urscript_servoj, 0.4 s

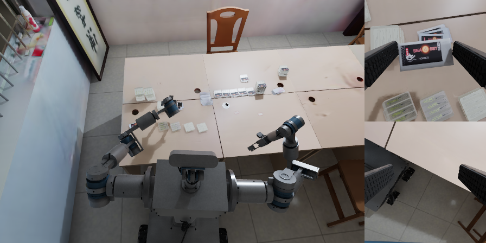R joints 142 -47 -94 -117 70 141 2, 341 -411 195, 22 4 -97, 57 -82 9, 93. L joints -135 -97 146 -71 -10 83 -54, 676 118 100, 50 -5 -87, -4 -100 3, 82. Camera -183 37 1388, 49 0 -87, 4 -100 2
servoj([2.4831, -0.8246, -1.6327, -2.0361, 1.2268, 2.4588, 0.0380]) # right
rq_move(1) # right
servoj([-2.3484, -1.6978, 2.5525, -1.2380, -0.1661, 1.4451, -0.9466]) # left
rq_move(31) # left

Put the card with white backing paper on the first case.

servoj([2.4941, -0.8324, -1.6384, -2.0319, 1.2240, 2.4631, 0.0414]) # right
servoj([-2.1570, -1.5281, 2.5826, -1.7007, -0.0939, 1.6601, -0.9965]) # left
rq_move(39) # left
